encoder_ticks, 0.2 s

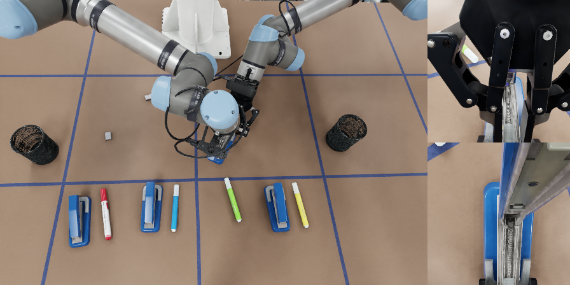R joints 33 -24 50 -75 134 92, 451 93 48, -34 18 -92, -45 -89 0, 24. L joints -15 -115 -86 -142 -64 -52, 441 98 20, 63 -32 -70, -45 -89 0, 56. Camera 852 -10 807, -42 6 -91, 5 100 5
2418,1774,2615,1199,3573,3097,24,1876,737,1074,432,1320,1462,56

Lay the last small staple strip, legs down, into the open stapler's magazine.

2420,1774,2616,1198,3574,3096,24,1876,737,1074,435,1320,1462,16
